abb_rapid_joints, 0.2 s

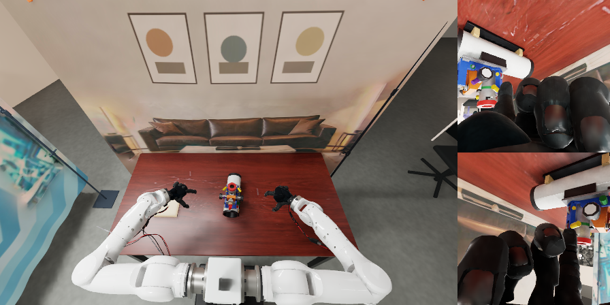R joints -93 -8 72 -110 -29 -18 -10, 411 -247 247, -13 41 -90, -94 -34 -2, 74, tips -78 -108 163, -52 -199 171, -30 -151 102, -14 -149 95, -2 -130 70. L joints 96 -12 -85 -113 26 -22 -14, 415 247 250, -13 -40 -91, 94 -35 2, 73, tips -57 113 204, -34 196 198, -1 133 118, 2 131 100, 14 126 83. Camera -71 -30 1282, 63 4 -77, 4 -100 -2
T_ROB_R: MoveAbsJ [-92.7,-7.7,71.8,-110.1,-28.9,-18.0,-9.9], vmax, fine, tool0;
T_ROB_R: g_MoveTo 73.5;
T_ROB_R: Set_thumb [-77.7,-108.3,162.9];
T_ROB_R: Set_index [-51.7,-199.4,171.4];
T_ROB_R: Set_middle [-30.2,-150.7,101.8];
T_ROB_R: Set_ring [-13.8,-149.1,95.1];
T_ROB_R: Set_little [-2.5,-130.1,69.8];
T_ROB_L: MoveAbsJ [95.6,-12.1,-84.7,-112.7,26.0,-21.8,-14.0], vmax, fine, tool0;
T_ROB_L: g_MoveTo 72.8;
T_ROB_L: Set_thumb [-56.7,112.6,203.9];
T_ROB_L: Set_index [-34.3,195.9,198.4];
T_ROB_L: Set_middle [-0.9,133.1,117.8];
T_ROB_L: Set_ring [2.3,131.3,99.7];
T_ROB_L: Set_little [14.2,125.9,83.2];

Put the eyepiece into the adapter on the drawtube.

T_ROB_R: g_MoveTo 75.0;
T_ROB_R: Set_index [-51.0,-198.7,171.3];
T_ROB_R: Set_little [-2.6,-130.1,69.5];
T_ROB_L: MoveAbsJ [99.7,-10.1,-87.2,-112.4,25.4,-21.6,-12.0], vmax, fine, tool0;
T_ROB_L: g_MoveTo 75.1;
T_ROB_L: Set_thumb [-56.2,112.9,203.9];
T_ROB_L: Set_index [-33.9,195.5,198.4];
T_ROB_L: Set_ring [2.2,131.4,99.6];
T_ROB_L: Set_little [14.3,125.8,83.4];
